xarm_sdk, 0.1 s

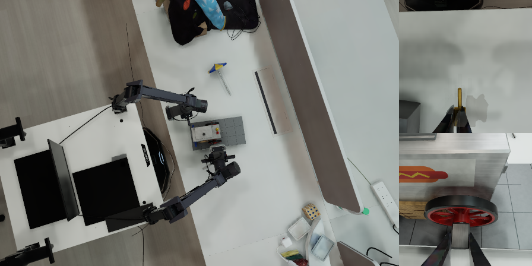R 427 -69 81, 12 79 -60, 99 -16 -2, 18. L 323 161 54, -20 -2 -98, 3 100 -3, 11. Camera 334 -94 1469, 3 9 -100, 95 -30 0
right.set_servo_cartesian([427.5, -69.4, 80.6, -177.7, -53.1, 78.8])
right.set_gripper_position(164)
left.set_servo_cartesian([323.4, 161.3, 53.9, -178.2, -11.5, 178.0])
left.set_gripper_position(103)

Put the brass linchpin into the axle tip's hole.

right.set_servo_cartesian([428.1, -67.3, 79.8, -178.6, -53.3, 79.9])
right.set_gripper_position(0)
left.set_servo_cartesian([334.7, 152.1, 84.9, -177.2, -15.8, 204.7])
left.set_gripper_position(0)
